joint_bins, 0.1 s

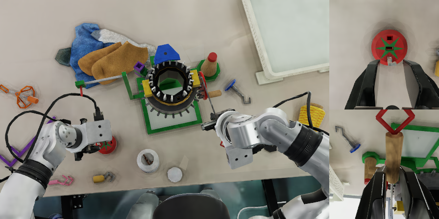R joints -129 -71 99 -14 -5 -48 61, 259 -88 187, 33 10 -94, -30 95 0, 13. L joints -99 93 -107 -11 -42 17 -54, 243 210 64, 5 -34 -94, -99 -16 0, 27. Camera 90 39 927, 26 -1 -96, -4 -100 0

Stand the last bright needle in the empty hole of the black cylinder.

128 128 128 128 128 128 128 0 128 128 128 128 128 128 128 88
